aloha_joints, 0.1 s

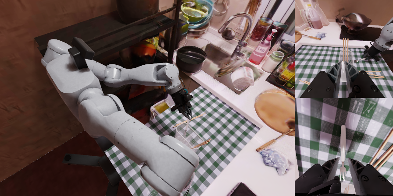R joints -112 19 39 -107 -93 -5 -3, 168 -466 33, 17 5 -98, -27 96 0, 23. L joints 45 -104 -40 -71 2 51 -51, 369 -322 253, -1 -78 -63, -100 -3 5, 8. Camera -65 -520 966, 39 48 -79, 78 -63 0
[0.782, -1.823, -0.703, -1.236, 0.029, 0.895, -0.889, 0.09, -1.951, 0.340, 0.684, -1.865, -1.628, -0.087, -0.054, 0.28]

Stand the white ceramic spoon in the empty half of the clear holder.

[0.815, -1.829, -0.691, -1.181, 0.033, 0.824, -0.865, 0.00, -1.951, 0.340, 0.684, -1.865, -1.628, -0.087, -0.054, 0.29]
